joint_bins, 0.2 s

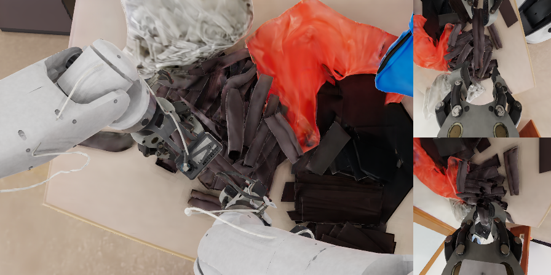R joints 57 -100 -51 -119 -124 -38 -16, 379 -45 175, 51 -8 -85, -67 59 -46, 24. L joints -33 -60 36 -86 57 -54 15, 441 69 233, -8 -45 -89, -76 60 -24, 47. Camera 233 10 1123, 24 2 -97, 9 -100 0

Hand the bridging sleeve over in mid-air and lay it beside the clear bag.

130 126 127 125 124 129 132 0 120 119 142 129 126 137 139 99
